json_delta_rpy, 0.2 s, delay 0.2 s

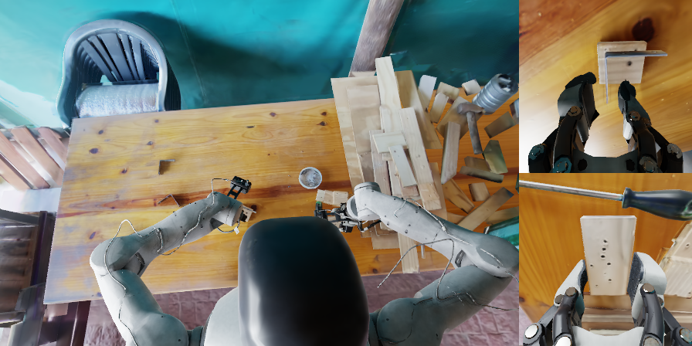R 331 -261 38, -1 17 -99, 100 -1 -1, 49. L 392 107 33, 18 -10 -98, -49 -87 0, 24. Camera 79 30 1180, 38 -2 -92, -8 -100 -2

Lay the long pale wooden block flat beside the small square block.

{"right": {"position": {"x": -2.4, "y": 27.3, "z": 1.7}, "rotation": {"roll": -0.2, "pitch": 0.4, "yaw": -1.8}, "grip": 0.05}, "left": {"position": {"x": -2.9, "y": 28.6, "z": 2.2}, "rotation": {"roll": 0.4, "pitch": 0.7, "yaw": -2.4}, "grip": 0.22}}
